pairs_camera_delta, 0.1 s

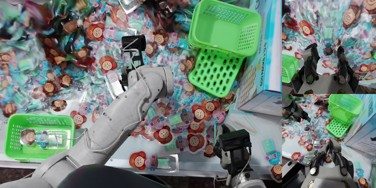R 226 95 938, -21 -78 59, 97 -22 5, 0. L -13 -61 1068, -16 -15 98, 98 -11 14, 58. Camera 1129, 0 -21 -98

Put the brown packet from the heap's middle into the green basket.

R: position x=+0 y=+0 z=+0 | L: position x=-1 y=+2 z=+10 rotation rx=-0.1 ry=+0.4 rz=-0.1 grip=-5
